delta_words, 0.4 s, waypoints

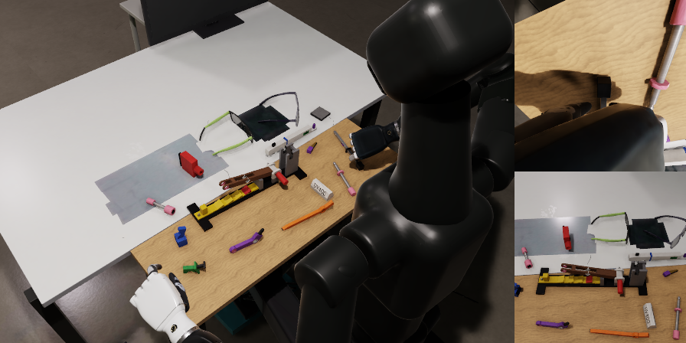R 299 1035 1002, -9 97 22, -94 0 -35, 21, tips -31 87 169, -32 132 176, -33 99 117, -52 101 114, -69 103 109. L -190 890 534, -13 49 86, -73 -64 25, 20, tips -7 89 173, -7 133 184, 6 98 122, 25 101 123, 44 103 122. Camera 1054, 0 74 68, 100 0 0

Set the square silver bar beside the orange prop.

R left 4 down 18 away 2 tipaway 0 open 6t500500500i500500500 L right 0 open 5t500500500i500500500
